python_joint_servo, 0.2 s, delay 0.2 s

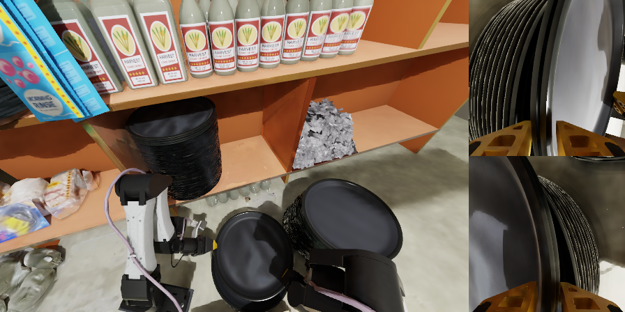R joints 73 126 7 61 26 96, 134 -108 123, 56 34 -76, -32 -75 -58, 15. L joints 7 135 15 46 55 -8, 196 199 121, 25 -79 -56, -1 -58 81, 16. Camera -6 18 865, 70 17 -69, 15 -98 -8
right.servo_j([1.282, 2.193, 0.129, 1.063, 0.461, 1.676])
right.gripper.move(0.015)
left.servo_j([0.119, 2.352, 0.260, 0.796, 0.959, -0.147])
left.gripper.move(0.016)

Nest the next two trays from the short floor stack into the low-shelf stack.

right.servo_j([1.246, 2.233, 0.139, 1.087, 0.406, 1.652])
right.gripper.move(0.012)
left.servo_j([0.099, 2.376, 0.302, 0.749, 0.941, -0.137])
left.gripper.move(0.012)
